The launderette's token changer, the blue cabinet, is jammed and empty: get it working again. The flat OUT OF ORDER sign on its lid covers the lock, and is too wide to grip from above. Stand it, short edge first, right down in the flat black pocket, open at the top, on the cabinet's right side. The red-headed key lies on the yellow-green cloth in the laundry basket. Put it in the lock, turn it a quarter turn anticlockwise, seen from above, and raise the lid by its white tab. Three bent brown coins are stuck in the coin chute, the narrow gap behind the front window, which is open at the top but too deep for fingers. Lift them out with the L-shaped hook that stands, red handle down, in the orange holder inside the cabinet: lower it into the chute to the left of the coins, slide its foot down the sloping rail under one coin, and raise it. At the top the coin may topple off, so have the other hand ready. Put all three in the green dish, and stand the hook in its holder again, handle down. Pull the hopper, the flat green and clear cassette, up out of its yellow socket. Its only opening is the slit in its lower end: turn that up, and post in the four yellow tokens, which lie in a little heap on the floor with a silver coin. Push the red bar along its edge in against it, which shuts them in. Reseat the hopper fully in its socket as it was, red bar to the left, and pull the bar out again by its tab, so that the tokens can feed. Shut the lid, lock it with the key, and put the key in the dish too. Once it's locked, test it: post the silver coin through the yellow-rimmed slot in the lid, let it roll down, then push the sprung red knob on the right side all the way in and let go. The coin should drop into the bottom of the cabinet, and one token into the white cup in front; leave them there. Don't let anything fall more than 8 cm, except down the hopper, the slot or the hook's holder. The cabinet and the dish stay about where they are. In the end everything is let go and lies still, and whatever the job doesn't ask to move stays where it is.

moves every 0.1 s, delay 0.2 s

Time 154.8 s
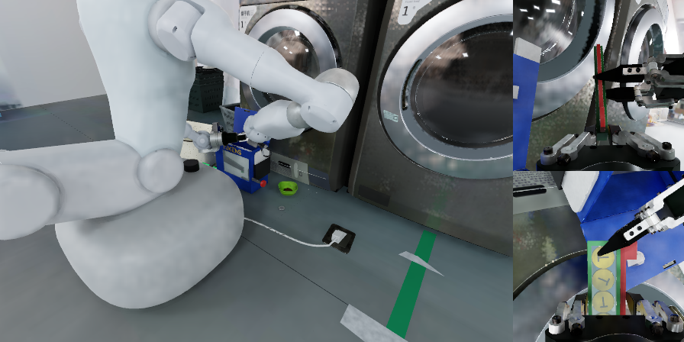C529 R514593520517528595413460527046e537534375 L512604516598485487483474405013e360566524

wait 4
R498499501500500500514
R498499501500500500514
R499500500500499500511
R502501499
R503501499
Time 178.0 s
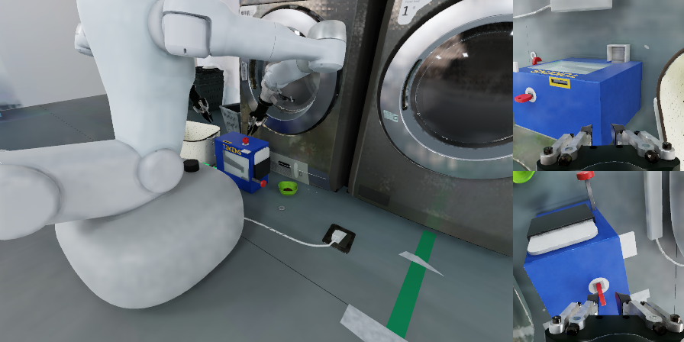C529 R491610525468593518425487435021e545510431 L443605561552584483434552554022e325510540

R493505504500489488500
R495505502500493493500
R498503500500497497500e495486511
Re496487508
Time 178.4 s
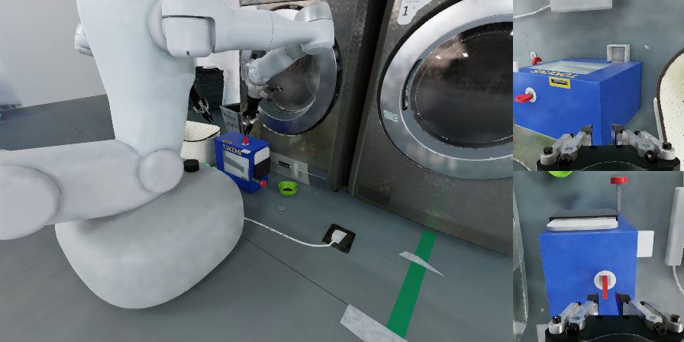C529 R488611528482597516436500423021e542501443 L443605561552584483434552554022e325510540

R501501498
R498501497
R498500499
hold
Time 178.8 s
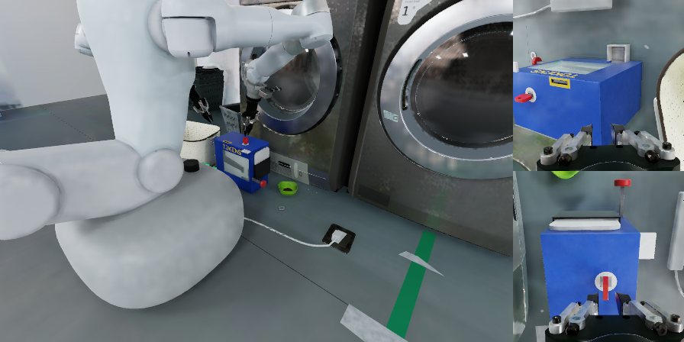C529 R488611529482597516436501423021e540498446 L443605561552584483434552554022e325510540

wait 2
R498509501
R497519503500502500500
R497523503e492501515
R497520503499502500500e491493517
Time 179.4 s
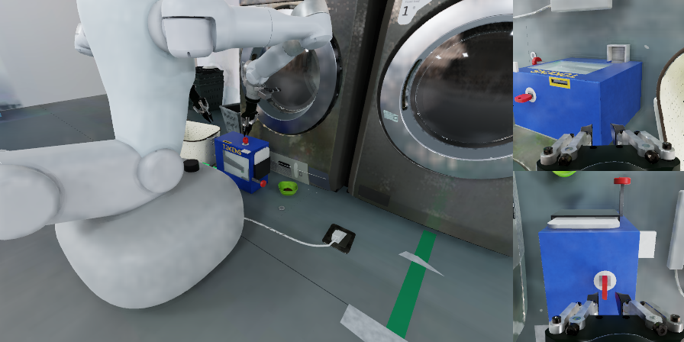C529 R487614529482597516436501423021e540499447 L443605561552584483434552554022e325510540

R502511502
R501505500
hold
hold
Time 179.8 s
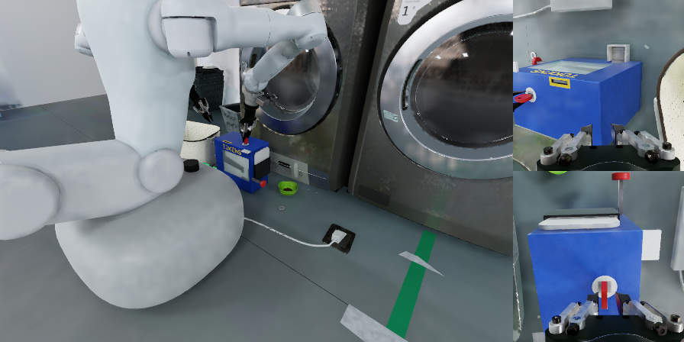C529 R486619530483597516435501424021e538499451 L443605561552584483434552554022e325510540

hold
hold
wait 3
R500500500500500500479
R500500500500500500479
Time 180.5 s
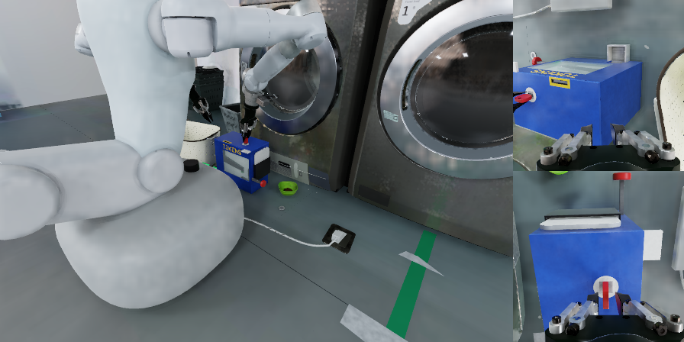C529 R486619530483597516434501425021e537499451 L443605561552584483434552554022e325510540

R500500500500500500489
R500500500500500500494
R500500500500500500494
R500500500500500500494
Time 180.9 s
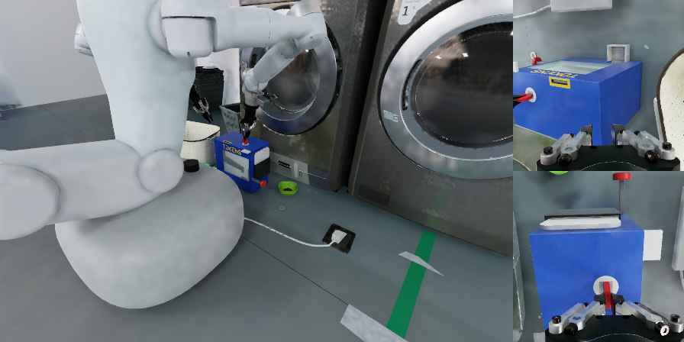C529 R486619530483597516434501425007e538500450 L443605561552584483434552554022e325510540

R501500500500512500494
R501500500500524500494
R500500500501535500494e504507493
R500500500501542500494e502510496
R500500499500549499494
R501500500500554499494
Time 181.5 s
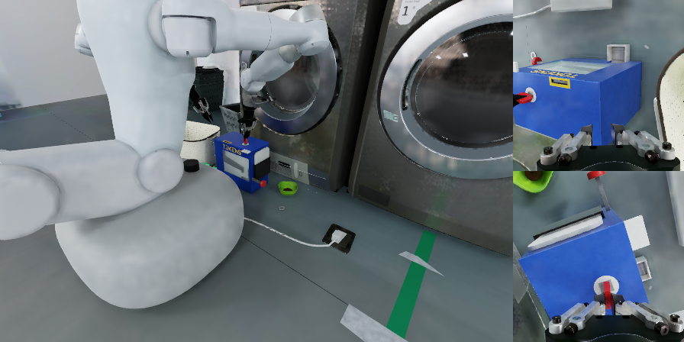C529 R486619530491597522408500461007e539505448 L443605561552584483434552554022e325510540

R500500500500559500494
R500500500500559499494e487525516
R499500500500548499494e486521517
R499500501500539500494
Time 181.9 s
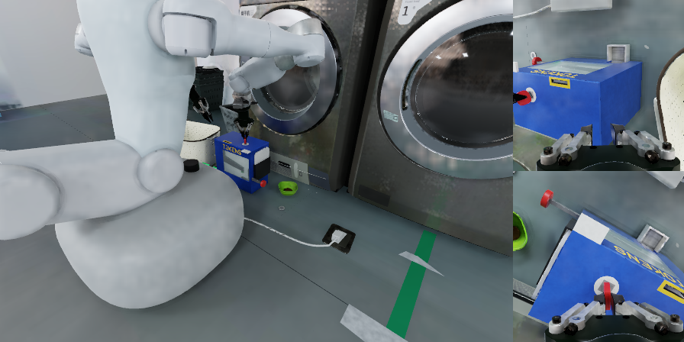C529 R486619530510597522407501538007e537512450 L443605561552584483434552554022e325510540

R500500502500529501494
R500500502500522500494
R500500502500511500494e495495509
R500500502500501500493e499489506
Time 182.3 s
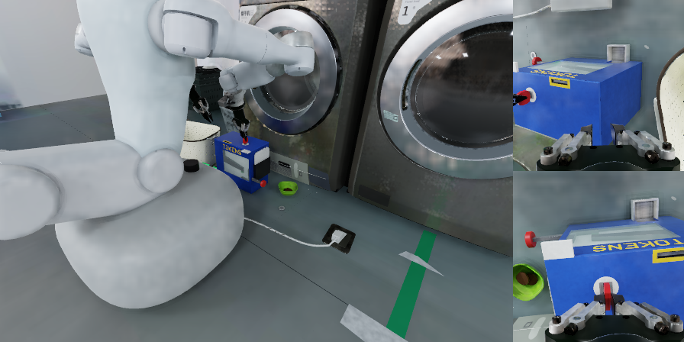C529 R486619530518597515434501575007e532518455 L443605561552584483434552554022e325510540

R500500502500493500493
R500500502501488500493
R500494502501492500493
R500488501
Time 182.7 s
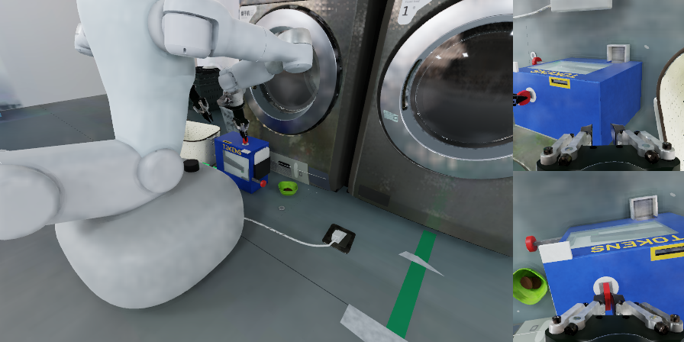C529 R486619530517597515429502571007e532515456 L443605561552584483434552554022e325510540

R500482501e503482501
R500480502e503480501
R500483502
R500487500
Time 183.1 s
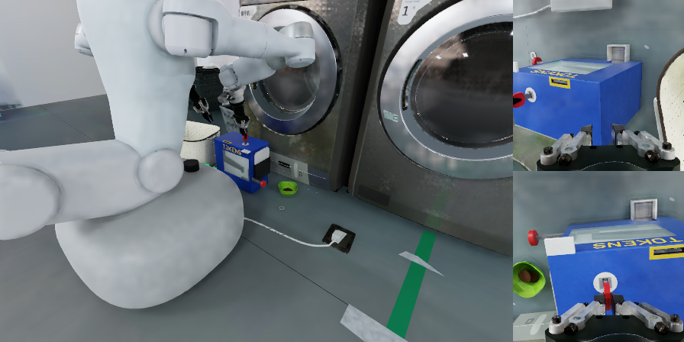C529 R486613530517597516428501569007e533511456 L443605561552584483434552554022e325510540

R499492500
R500496501e501493500
R499498500e500494501
hold
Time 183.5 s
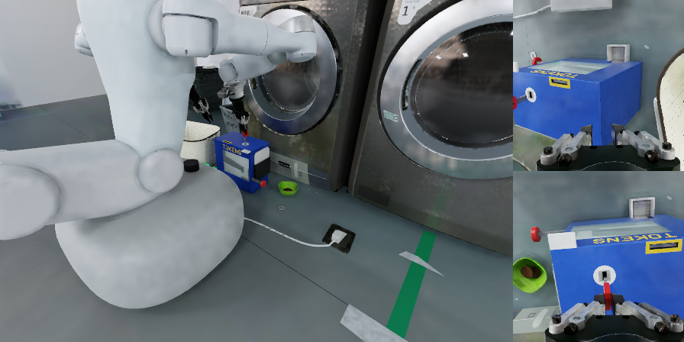C529 R486610530517597516428501569007e533508456 L443605561552584483434552554022e325510540

hold
hold
hold
hold
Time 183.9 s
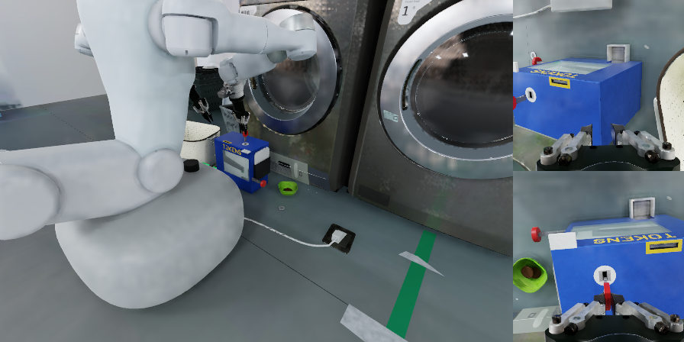C529 R486610530517597516428501569007e535507454 L443605561552584483434552554022e325510540

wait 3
R511499493502499502494
R521499486503499503494
R542499471504501505494
R552499462506500507494
R563506458507501508494
R562513459508501510494
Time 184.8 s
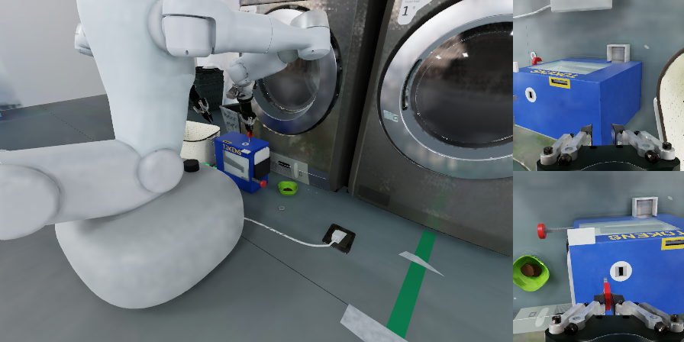C529 R498609522509597524426490567007e543506437 L443605561552584483434552554022e325510540

R558531466509501511494
R555544473509501512494
R551556479508501512494
R551559486509502512494e495530476
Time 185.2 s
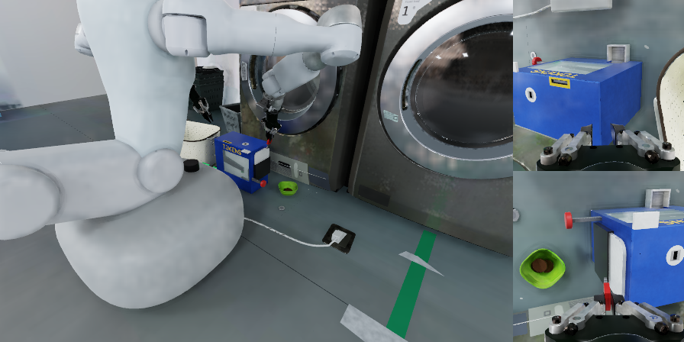C529 R518619512491592538427468561007e550508408 L443605561552584483434552554022e325510540

R547561487509501512494e493535490
R549560489510501511494
R541563496508501508494
R531569500505501506494
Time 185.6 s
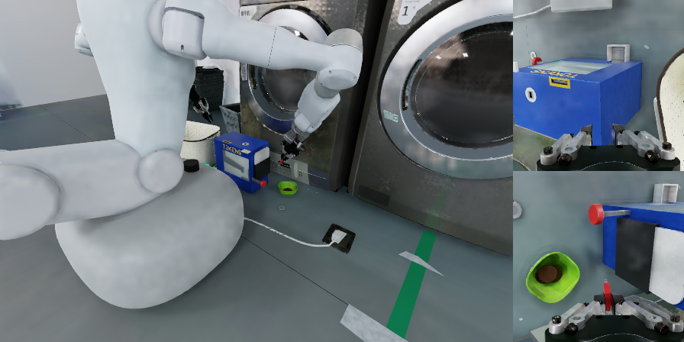C529 R534641509473581552435444552007e547521403 L443605561552584483434552554022e325510540

R512563507502500503494
R504557511
R498538512
R498525507
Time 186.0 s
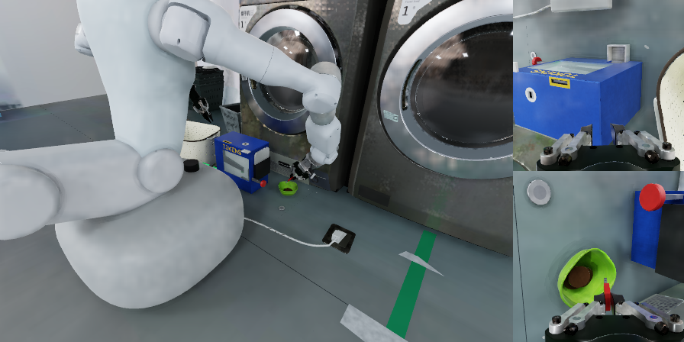C529 R540665511468576556439438550007e541537414 L443605561552584483434552554022e325510540

R502511503
R502505500
R502501499
R502501498
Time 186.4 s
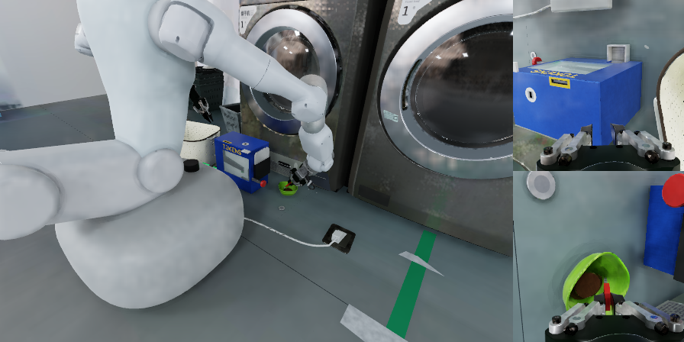C529 R539671513469577556439439550007e537543420 L443605561552584483434552554022e325510540

R501501498
R501501498
R501501498
hold
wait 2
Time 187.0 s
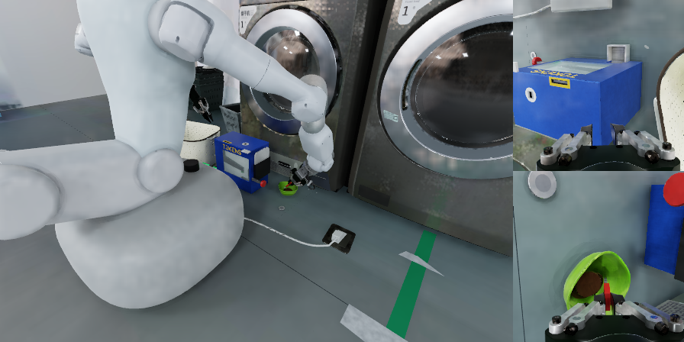C529 R539671513469577556439439550007e537543420 L443605561552584483434552554022e325510540

hold
hold
R500501500500500500516
R500500500500500500516
R500500500500500500513
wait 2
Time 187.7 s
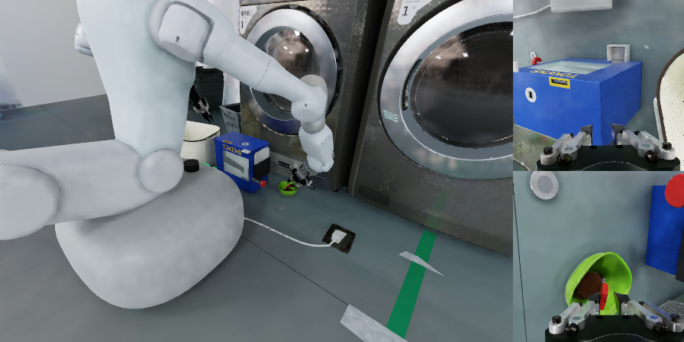C529 R539672512469577556439439550021e537543420 L443605561552584483434552554022e325510540

hold
hold
R503490495
R506480490
R503477475492503497500
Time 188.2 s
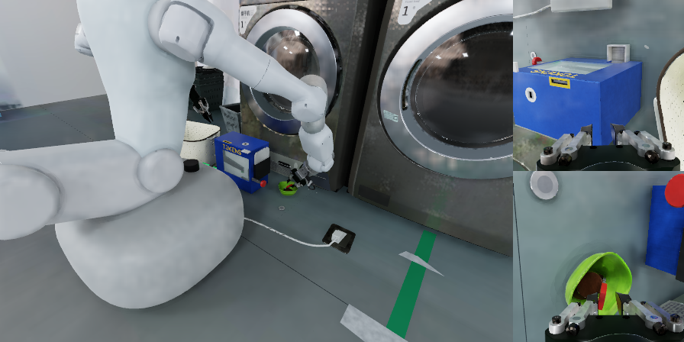C529 R539671512469577556439439550021e538541418 L443605561552584483434552554022e325510540

R495481462484505494500
R479486460479506493500
R473495460476506491500
R467499462475505492500
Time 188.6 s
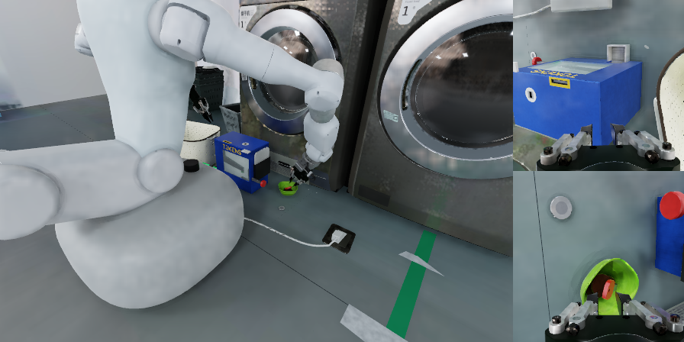C529 R541665498482590540438458567021e544531410 L443605561552584483434552554022e325510540

R470500464475506492500
R475507471479505492500
R477515478484503494500e492516521
R485519487491501497500e492518513
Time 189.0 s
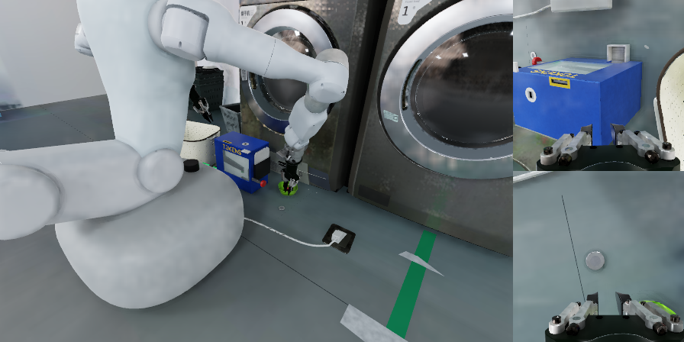C529 R532666482498600507442493581021e545529411 L443605561552584483434552554022e325510540

R493519498
R502510503
R501503502
hold
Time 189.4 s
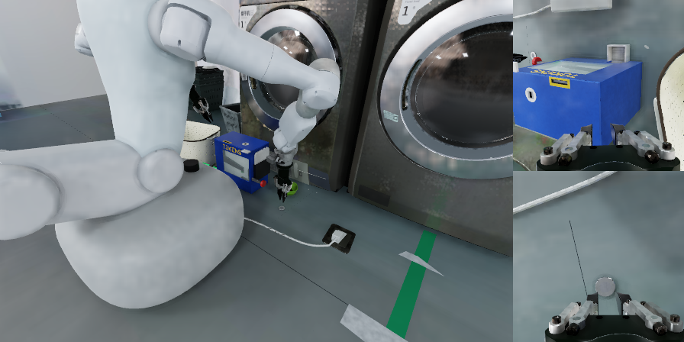C529 R528672479500600498443502582021e543533416 L443605561552584483434552554022e325510540

hold
R501508501500501500517
R500515501500501500517
R500520499500500500512
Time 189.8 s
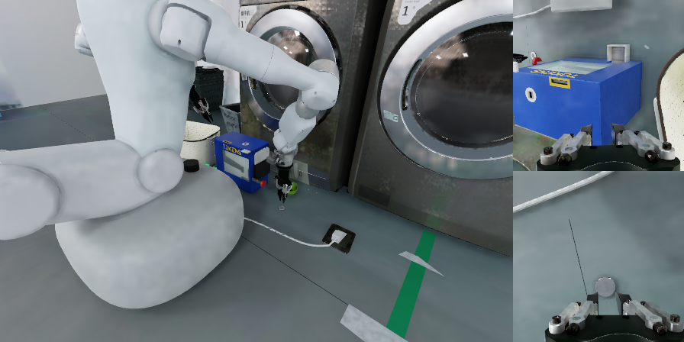C529 R529673479500600499443501582026e542534417 L443605561552584483434552554022e325510540

R500521500
R500517498
R500512499
R500506500
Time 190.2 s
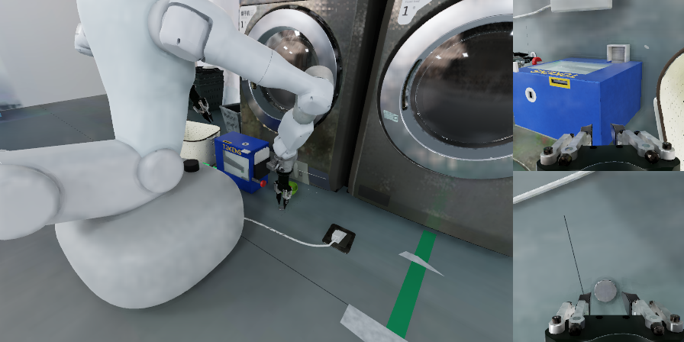C529 R528681479500600499443501582038e540538419 L443605561552584483434552554022e325510540

R500502499
hold
hold
R499501499500500500495
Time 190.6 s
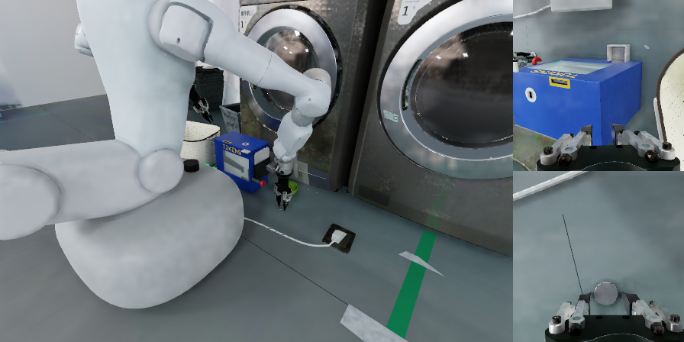C529 R529682479500600499443501582038e539539420 L443605561552584483434552554022e325510540

R499501499500500500495
R499501499500500501490
R499500499500500501490
R499500499500500500490
R499500499500500500490
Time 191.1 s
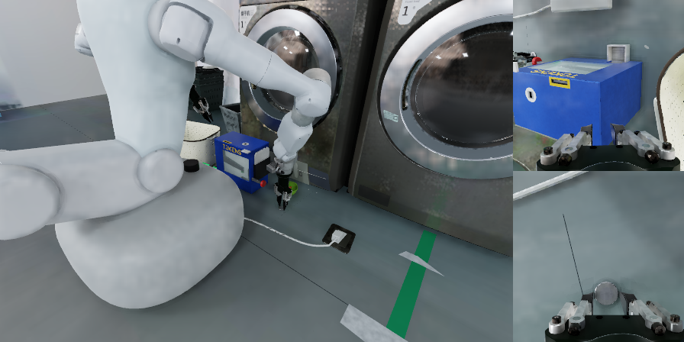C529 R529682479500600499443501582029e539539420 L443605561552584483434552554022e325510540

R499500499500500500495
R500500499500500500495
R500500500500500500495
R500500500500500500505
